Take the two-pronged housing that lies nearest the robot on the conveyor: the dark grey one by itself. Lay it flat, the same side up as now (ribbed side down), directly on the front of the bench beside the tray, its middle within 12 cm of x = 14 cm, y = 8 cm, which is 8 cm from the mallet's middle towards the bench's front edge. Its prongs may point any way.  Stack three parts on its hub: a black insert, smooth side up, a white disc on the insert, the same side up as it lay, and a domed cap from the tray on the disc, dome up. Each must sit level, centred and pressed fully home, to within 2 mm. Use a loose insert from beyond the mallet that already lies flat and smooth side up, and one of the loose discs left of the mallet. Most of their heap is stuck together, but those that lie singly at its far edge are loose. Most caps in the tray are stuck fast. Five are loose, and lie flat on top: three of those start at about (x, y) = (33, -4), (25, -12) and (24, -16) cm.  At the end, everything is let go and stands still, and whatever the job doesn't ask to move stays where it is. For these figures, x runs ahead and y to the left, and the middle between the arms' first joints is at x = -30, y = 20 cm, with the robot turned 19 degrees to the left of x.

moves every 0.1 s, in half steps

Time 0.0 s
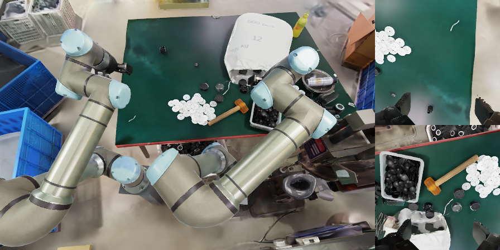C561 R584665388502589546401497510087 L426660404506587548400502508088

R510474458493514498500
R520450418484528497500
R527428385480540497500
R525430386480540497500
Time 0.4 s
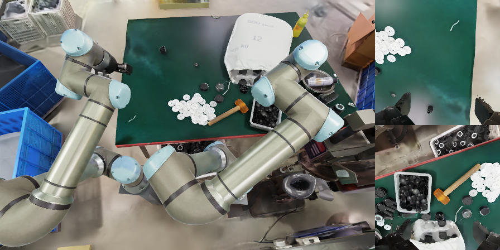C561 R586658377509592538403499523087 L426660404506587548400502508088

R525428386480540497500
R525428386479540495500
R527428385479540495500
R525430386479540495500
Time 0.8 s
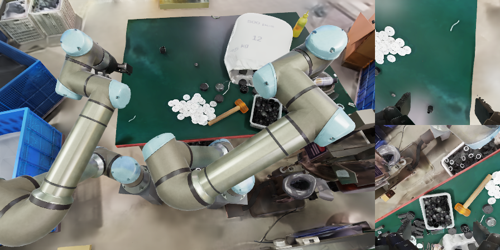C561 R591643353520596520413507550087 L426660404506587548400502508088

R525430386480538497500
R525430386480538497500
R527430385480538497500
R525428386480540497500
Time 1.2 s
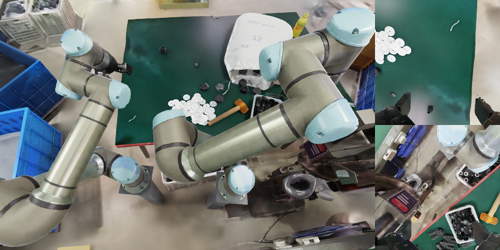C561 R596631332524597502428517567087 L426660404506587548400502508088

R525428386480540497500
R525428384480540497500
R525430384480538497500
R525430384480538497500
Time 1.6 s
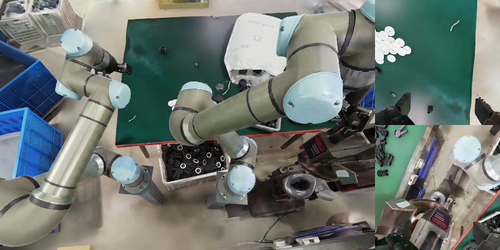C561 R600618311524596483447527580087 L426660404506587548400502508088

R525430386480540497500
R525430386478540498500
R525428384478540498500
R525428384478538498500
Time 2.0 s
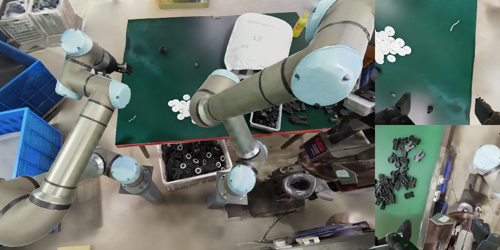C561 R604606293520592467466538586087 L426660404506587548400502508088

R515454426486526497500
R507480467495510498500
hold
hold
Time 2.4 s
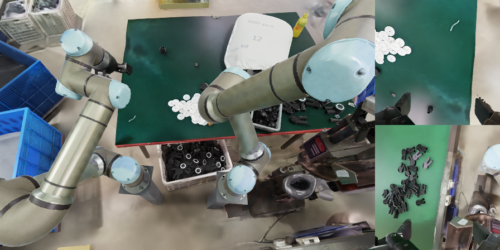C561 R606601284517590460476543587087 L426660404506587548400502508088

hold
hold
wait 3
R510504492
R535512468503504501500
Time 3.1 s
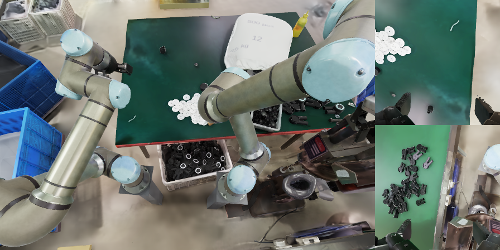C561 R607601283518590460476543587087 L426660404506587548400502508088

R571526428505510502500
R604546384508514504500
R625572344510518505500
R634602306512520504500
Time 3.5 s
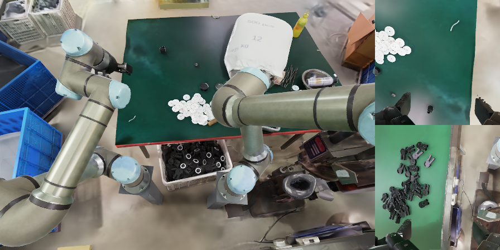C561 R625610261512592463483538591087 L426660404506587548400502508088

R632634273515524505500
R581598346510516503500
R567620332510518505500
R556660302511522502500
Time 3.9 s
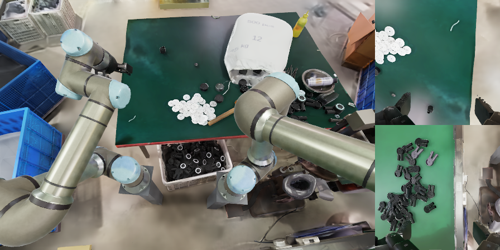C561 R642631229506595468493532595087 L426660404506587548400502508088

R546646322511520502500
R523666327513522501500
R500702312513524501500
R497684332513522501500
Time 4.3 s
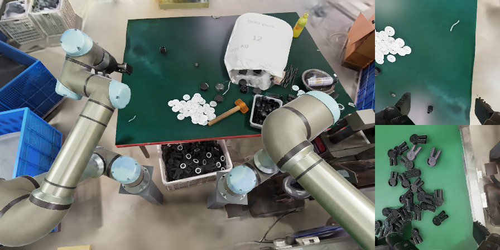C561 R646665193501597476508524597087 L426660404506587548400502508088

R472694352513522500500
R448724355515524499500
R448702372513522500500
R434698399513520500500
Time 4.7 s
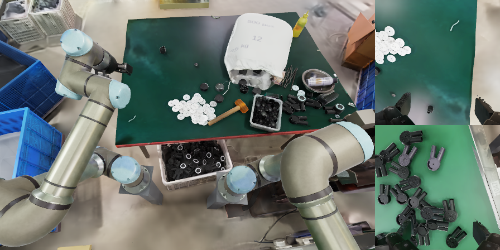C561 R638700170499599484521516597087 L426660404506587548400502508088

R416716412513524500500
R422694424513520500500
R420678451510520498500
R413684467511520496500
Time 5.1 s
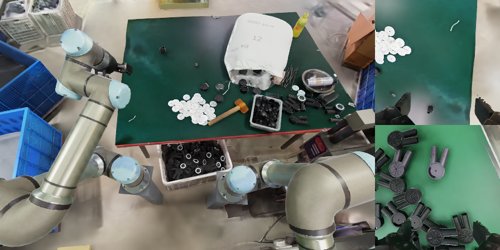C561 R624734157498600491533509594087 L426660404506587548400502508088

R382736472516526496500
R397696494513522495500
R416658508509518496500
R438616512507514497500
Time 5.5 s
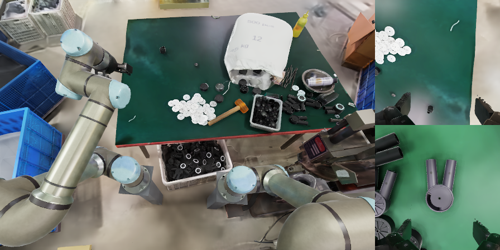C561 R606768156500600499546501589087 L426660404506587548400502508088

R464570512504508499500
R485530506
R495510504
hold
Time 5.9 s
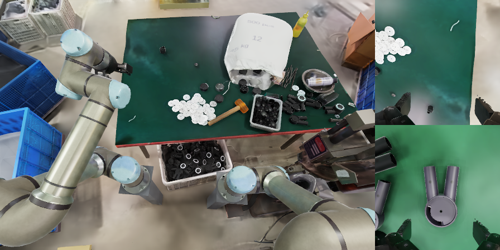C561 R603774157500600500548500588087 L426660404506587548400502508088

hold
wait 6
R496528500
R487578505
R482600509
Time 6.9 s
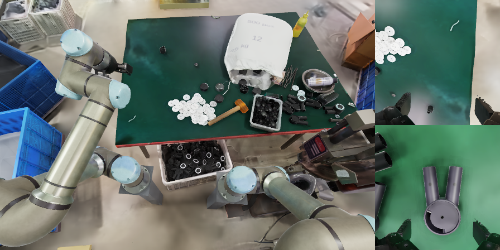C561 R602782157500600500548500588087 L426660404506587548400502508088

R488566509
R497520503
hold
hold
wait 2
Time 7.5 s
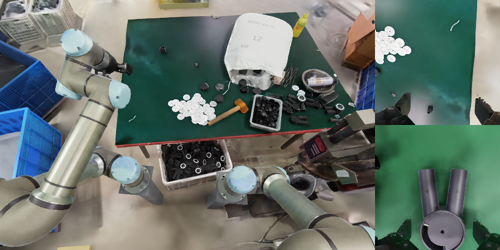C561 R601788158500600500548500588087 L426660404506587548400502508088

R500498500500500500460
R500498500500500500460
R500498500500500500460
R500500500500500500460
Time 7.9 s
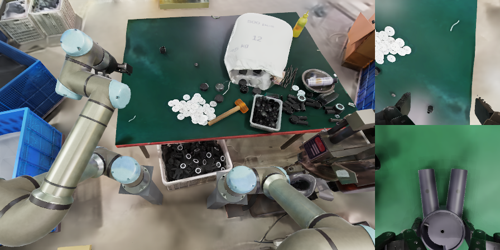C561 R601788158500600500548500588061 L426660404506587548400502508088

R500500500500500500460
R500500500500500500460
R500454506500500500460
R500406513
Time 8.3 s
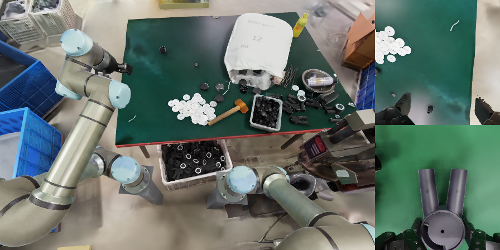C561 R601787158500600500548500588061 L426660404506587548400502508088

R499372526
R498374535
R500386556500496500490
R501392570
